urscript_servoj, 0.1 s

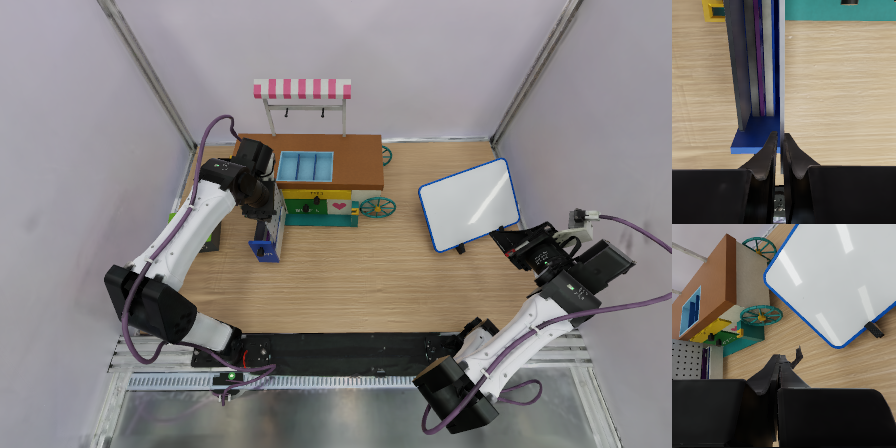R joints -55 40 46 -46 -60 14, 208 -342 252, 93 17 -31, -11 -69 -71, 0. L joints -20 87 85 -65 -6 -17, 304 202 195, 41 -4 -91, -4 -100 3, 3. Camera -116 13 863, 51 2 -86, -1 -100 -2
servoj([-0.9644, 0.6894, 0.8115, -0.8008, -1.0474, 0.2471]) # right
rq_move(255) # right
servoj([-0.3485, 1.5247, 1.4899, -1.1262, -0.1106, -0.2952]) # left
rq_move(246) # left

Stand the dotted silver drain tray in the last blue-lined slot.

servoj([-0.3448, 1.5285, 1.4458, -1.1309, -0.1231, -0.2776]) # left
rq_move(255) # left
